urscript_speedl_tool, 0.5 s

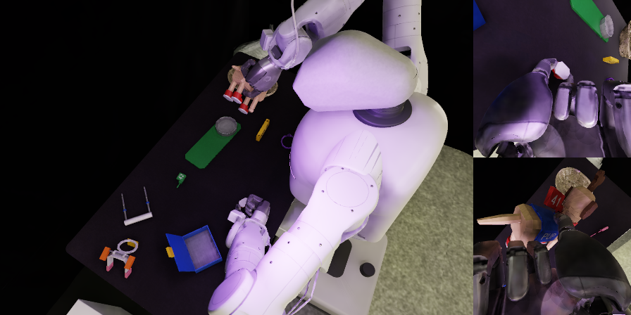R 47 709 722, -44 61 65, 60 -34 73, 58, tips -55 -62 202, -55 -135 202, -26 -77 96, -5 -81 91, 14 -87 80. L 30 989 395, -50 47 73, 84 3 55, 36, tips -44 74 197, -44 120 198, -22 72 103, -2 75 100, 16 82 87. Camera 1045, 0 86 51, 100 0 0

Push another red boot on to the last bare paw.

speedl(in_tool([-0.014, -0.003, 0.006, -0.03, -0.13, 0.12]), a=5) # right
rq_move(143) # right
set_thumb([0.000, 0.000, 0.000]) # right
set_index([0.000, 0.000, 0.000]) # right
set_middle([0.000, 0.000, 0.000]) # right
set_ring([0.000, 0.000, 0.000]) # right
set_little([0.000, 0.000, 0.000]) # right
speedl(in_tool([0.045, 0.013, 0.020, -0.20, 0.48, 0.97]), a=5) # left
rq_move(200) # left
set_thumb([0.000, 0.000, 0.000]) # left
set_index([0.000, 0.000, 0.000]) # left
set_middle([0.000, 0.000, 0.000]) # left
set_ring([0.000, 0.000, 0.000]) # left
set_little([0.000, 0.000, 0.000]) # left
